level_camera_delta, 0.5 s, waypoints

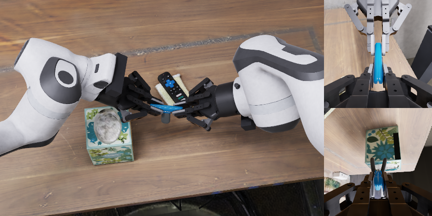R 46 922 452, -82 57 8, -10 0 -99, 13. L -16 922 459, 81 57 -8, -11 0 -99, 13. Camera 1133, 0 90 44, 100 0 0

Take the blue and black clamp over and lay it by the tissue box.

R500500500500499500540 L500500501500500500488
